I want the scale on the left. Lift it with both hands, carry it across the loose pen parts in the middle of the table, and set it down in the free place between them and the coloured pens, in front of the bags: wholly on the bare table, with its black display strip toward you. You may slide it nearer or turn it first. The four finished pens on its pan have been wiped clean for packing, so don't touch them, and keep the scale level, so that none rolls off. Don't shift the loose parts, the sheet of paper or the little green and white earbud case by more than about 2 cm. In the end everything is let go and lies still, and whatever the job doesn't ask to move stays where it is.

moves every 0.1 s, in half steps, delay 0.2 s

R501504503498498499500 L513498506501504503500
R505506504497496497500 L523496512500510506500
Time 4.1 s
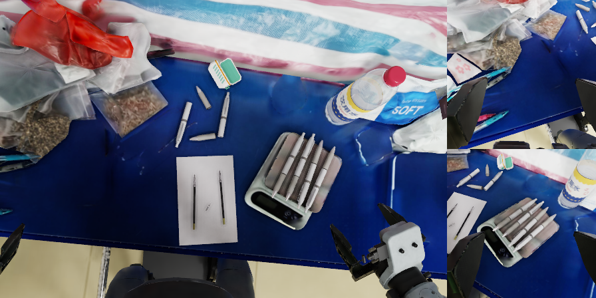C578 R573664253470558576593502536082e574660190 L437665254532557576592501460082e437666193

R509514510496490494500 L554490527500522513500
R514518513492486491500 L577488539501532517500
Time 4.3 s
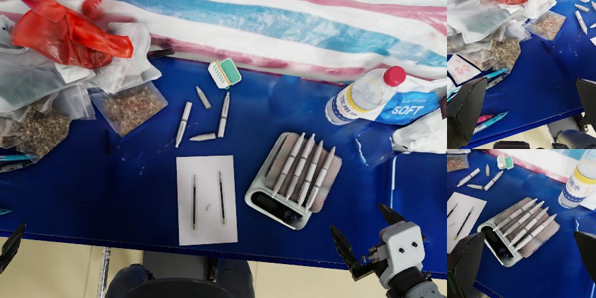C578 R573664253469558575593502537082e574660190 L438665255533557575591502459082e436666193

R519526517489482490500e522464493 L610490550502542520500
R523532519487478487500e527456495 L628494552500548519500
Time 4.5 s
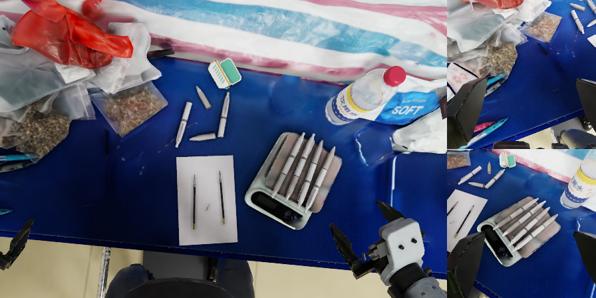C578 R574665254467560573592502540082e575659190 L443663258535558574588506453082e434664197

R518536521487474489500 L652500550495554513500
R519536524489474490500 L656508549493550508500
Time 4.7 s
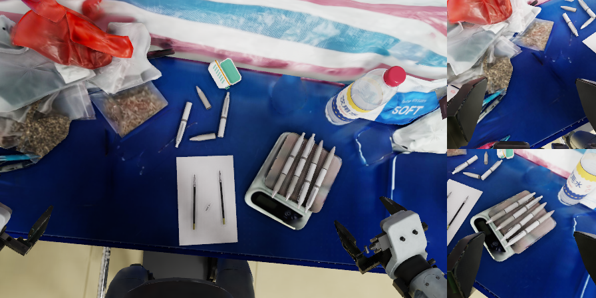C578 R577668255467565569590499544082e577657190 L452661264539559571581514443082e430661204

R523540520487474487500 L660522540485544501500
R525542519486476487500 L659532535480540497500e517440605
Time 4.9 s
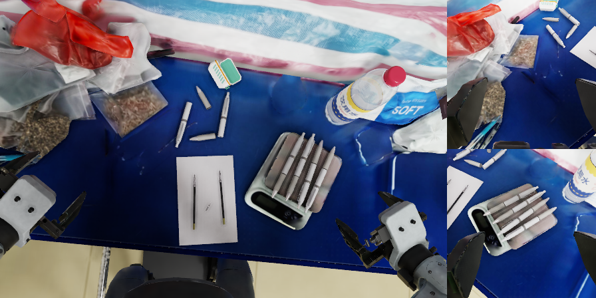C578 R578671257463568563586499551082e579653190 L465659270547558566570521432082e428656216

R523542519486474485495e524464529 L656542532472530488500e538460600
R521544518486474485495e523460533 L655544536470520483500
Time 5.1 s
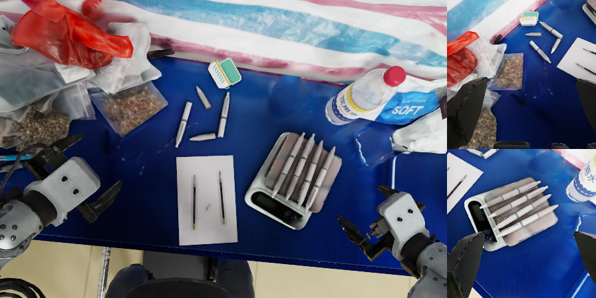C578 R580675259461572558582498558082e581651193 L480659275556559558559521422082e429652228

R517544518487474487495 L657552528462510476500
R513544519489476490500 L649556528458502475500
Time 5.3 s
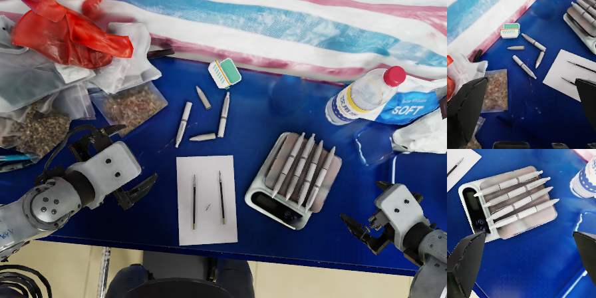C578 R582679260461577550577497564080e583649196 L494661278563560549552514416082e433649237

R514544515486474487500 L642562523450492472500
R516548510484474486500 L640560524449486470500
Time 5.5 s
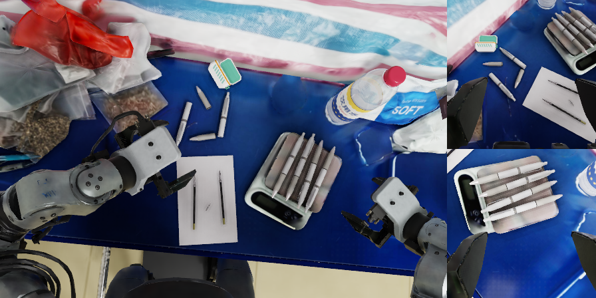C578 R583683262459580544571498570077e584646199 L509666280570560538549498413082e442652246

R512546508484474484500e506486544 L631562517445482469500
R511548506486476485500e503488541 L624564513441478469500
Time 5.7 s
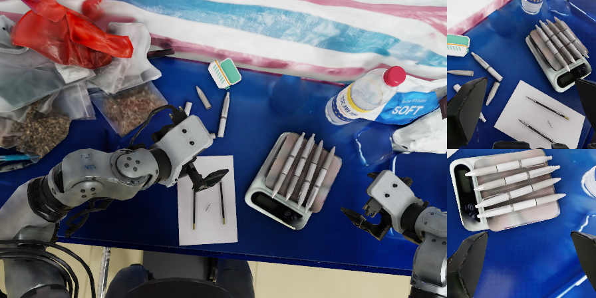C578 R584687264459583538566498575076e585646204 L522672281575559529549479416082e452657250

R506542502487478487500 L606562505444480472500
R501536503490482492500 L590558501447480476500
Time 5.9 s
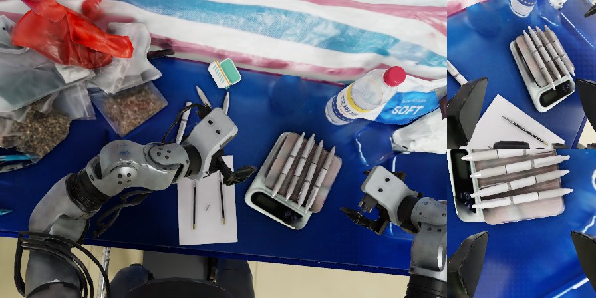C578 R585691264460587530559499580076e585646208 L534678281579557522551459424082e461662251

R504522501492486491500 L563540500463486483500
R504514501496490494500 L544524502475490487500
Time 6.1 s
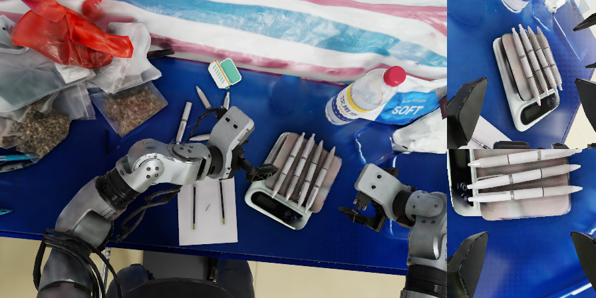C578 R585695264460588525554501584076e585645211 L543685281582554517551442437082e469665250

R503504503499494496500 L524504504490496492500
R502498507e502488505 L516490503
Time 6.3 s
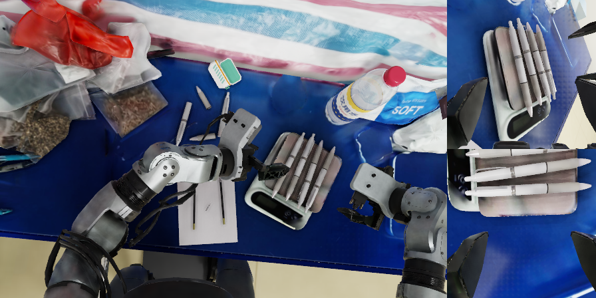C578 R585697264461590521551502586076e585646213 L548690280584552514551432447082e474666248

R501492509e503486503 L510484501
R499490508 L511480499505504498500
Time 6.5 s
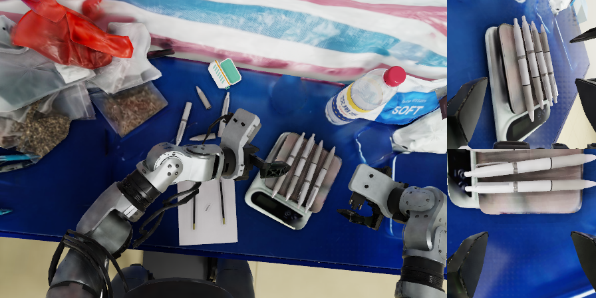C578 R585699263462591519550503587076e585646213 L549692281584552514552430451082e475666248

R499490510 L511478499506504496500
R501488511 L511478499506504496500
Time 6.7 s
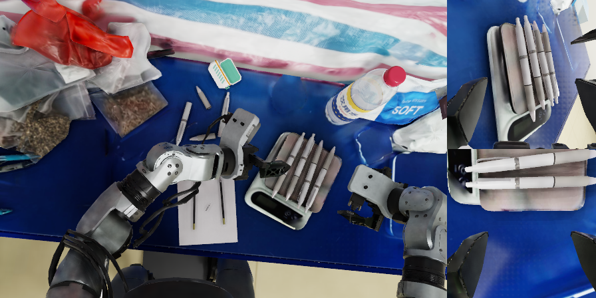C578 R586699263463591518549503587076e585645213 L549693281584552514552429452082e475666248

R501488511 L511478499506504496500
R501488511 L510480501505504498500
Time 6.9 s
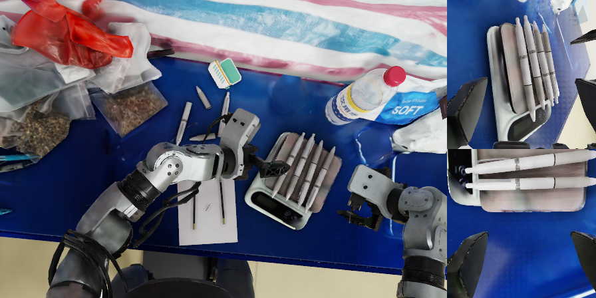C578 R585699263463591518549503587076e585645213 L549693281584552514552429452082e475666248

R501488511 L510480501505504498500
R501488511 L508484501e509500499
R501488511 L509488499e510502497
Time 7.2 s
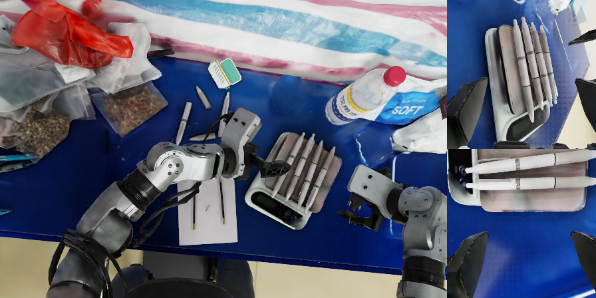C578 R585699263463591518549503587076e585645213 L549692281584552514551430450082e475666248

R501488511 L506486502
R499490508 L503490503
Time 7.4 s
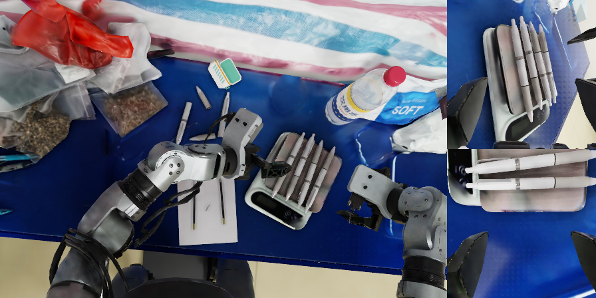C578 R586699263463591518549503587076e585645213 L550692281584552513551430450082e476665248

R500492506 L504488499
R501494504 L506488500
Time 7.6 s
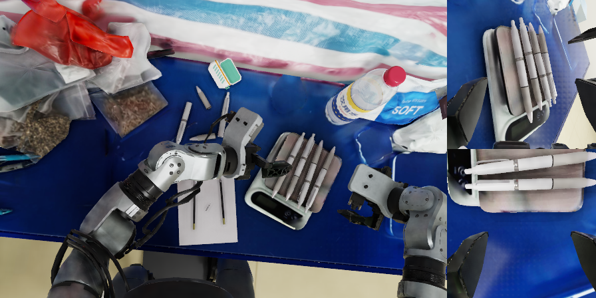C578 R586699263463591518549503587076e585645213 L550691281584552513551430450082e476666248

R501496503 L506488500
R501498503 L506488502
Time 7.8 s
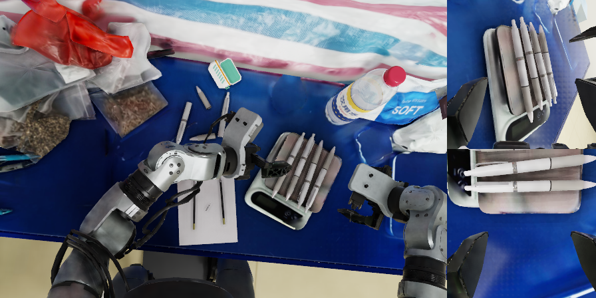C578 R585698264463591519549502587076e585645213 L550692281584552513551430450082e476666248

R501496503 L506488502
R501496503 L506488500
R501498503 L506488502
R501498503 L506488502
L506488502
L506488502
L506488500
L506488502
L504490501
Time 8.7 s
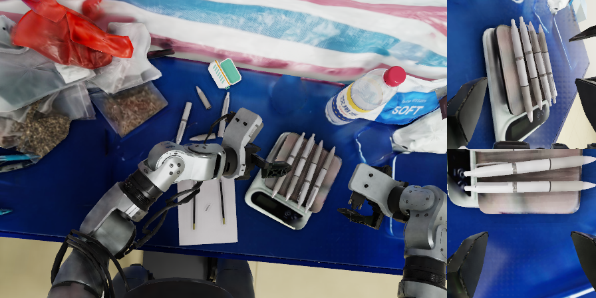C578 R585698264463591519549502587076e585645213 L550691281584552513551430450082e476666248

L504490501
L504492499
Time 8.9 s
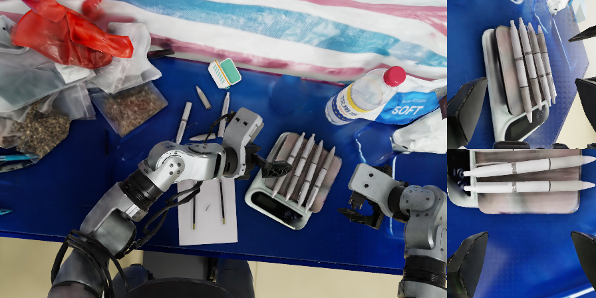C578 R586698264463591519549502587076e585645213 L550691281585552513551430450082e476666248

L504492499
R497514501 L509504499
R497530501501500503500 L513518498
R496550501 L518536498
R494562498499500504500 L518548496
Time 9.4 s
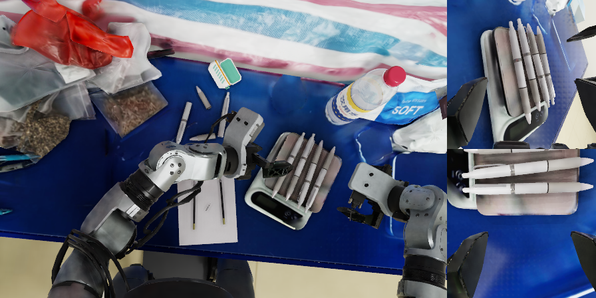C578 R585699265462590521549501587076e585646214 L551691281585551513550430450082e477666248

R494558498 L515548494
R495552496 L510544495
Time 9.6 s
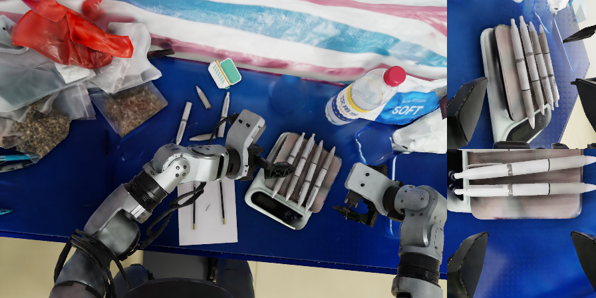C578 R584703266461589521549501587076e584648215 L552695281585551513550429449082e478666248

R498534495 L505526498
R498518495 L504512499
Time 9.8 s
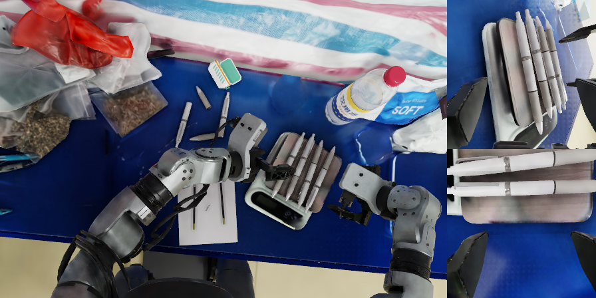C578 R584708266460589522550501587076e582651216 L553699280585551513550430449082e480666247

R499508496 L503504499
R498506495 L503500497
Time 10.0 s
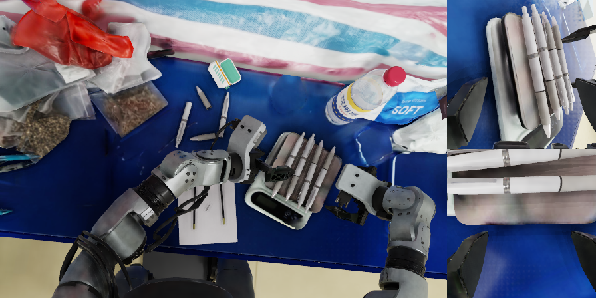C578 R584710266460589521550501587076e582652217 L554701280585551513550430450082e480666247

R498506495 L505498498
R497506497 L503498497
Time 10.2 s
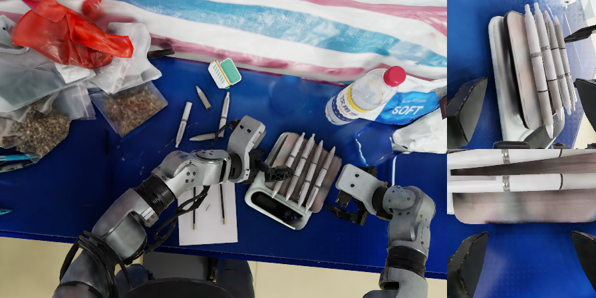C578 R584710266460589521550501587076e582652217 L553701280585551513550430450082e481666246

R498506495 L503498497
R498506495 L503498497
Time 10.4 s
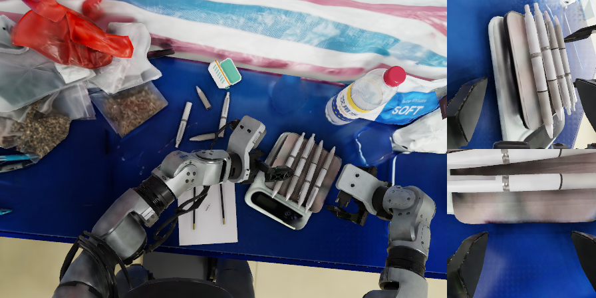C578 R584710266460589521550501587076e582652217 L554701280585551513550430450082e481666246

R496504494
R498506495 L503498499
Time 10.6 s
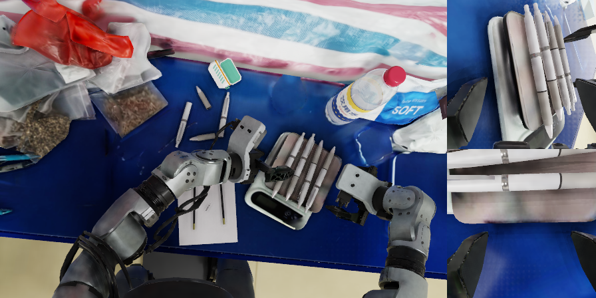C578 R584710266460589521550501587076e582652217 L554701280585551513550430450082e481666246

R498506495 L503498497
R497504497 L503498499
R496504494 L503498499
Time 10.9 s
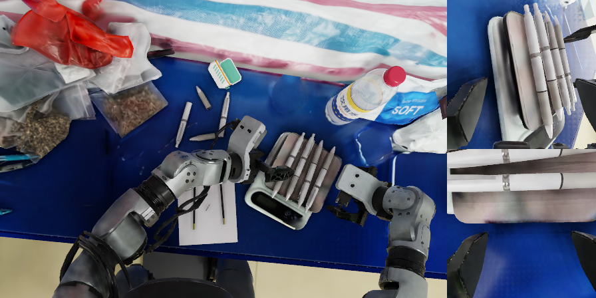C578 R584710266460589521550501587076e582653217 L554701280585551513550430450082e481666246

R496504494
R495504496 L503498499
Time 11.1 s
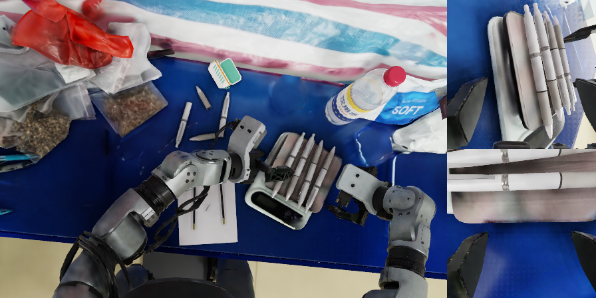C578 R584710266460589521550501587076e582653217 L554701280585551513550430450082e481666246

R497504497 L503498499
R499504497 L503498499
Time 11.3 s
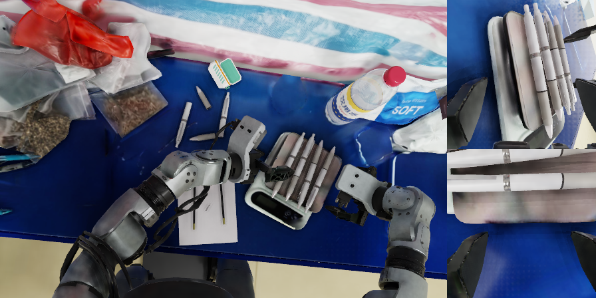C578 R584710266460589521550501587076e582653217 L554701280585551513550430450082e481666246

R497504497
R497504497
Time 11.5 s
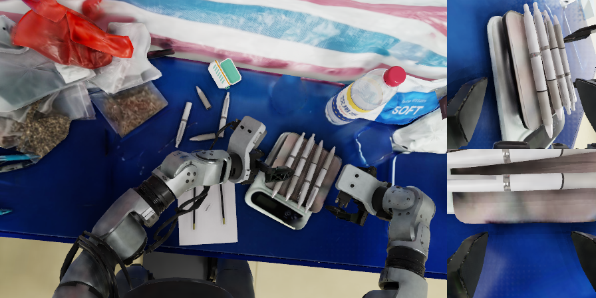C578 R584710266460589521550501587076e582653217 L554701280585551513550430450082e481666246

R498504495
R498504495
